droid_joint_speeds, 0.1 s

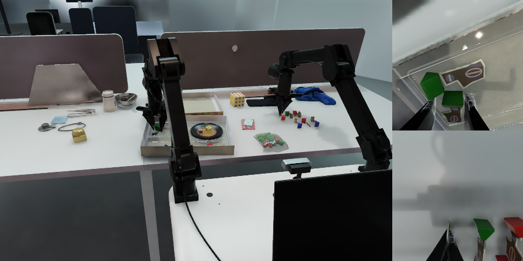R joints 14 135 120 -74 1 15, 448 -183 25, -3 -1 -100, -1 -100 1, 1. L joints 10 117 90 -60 0 41, 387 371 22, -2 -1 -100, -50 -87 1, 34. Camera -619 366 559, 87 -13 -48, -15 -99 0

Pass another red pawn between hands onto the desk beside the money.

[-0.01, 0.00, -0.04, 0.12, 0.02, 0.00, 0.73, -0.01, -0.01, -0.03, 0.02, -0.05, -0.02, 0.92]
